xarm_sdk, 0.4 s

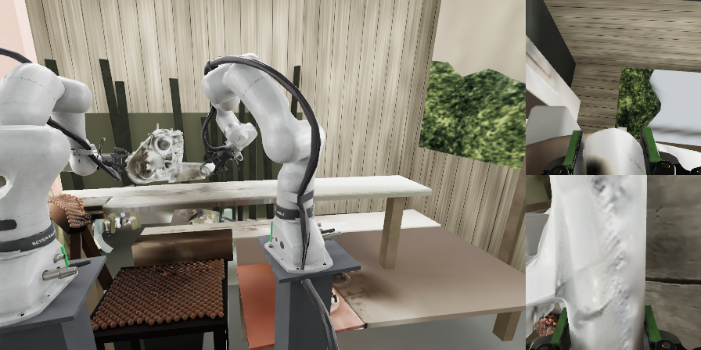R 674 -118 108, 22 72 -66, -32 -58 -75, 58. L 814 256 155, 59 -80 -15, 15 -8 99, 51. Camera -705 -59 453, 93 -25 -26, -26 -97 0
right.set_servo_cartesian([674.4, -117.9, 108.2, -131.3, 5.8, -22.1])
right.set_gripper_position(538)
left.set_servo_cartesian([814.0, 256.4, 155.1, 98.6, 4.3, 37.0])
left.set_gripper_position(476)

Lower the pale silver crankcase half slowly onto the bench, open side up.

right.set_servo_cartesian([636.1, -123.8, 130.9, -133.4, 15.2, -23.6])
right.set_gripper_position(158)
left.set_servo_cartesian([790.5, 244.3, 167.4, 107.1, 8.7, 37.2])
left.set_gripper_position(113)
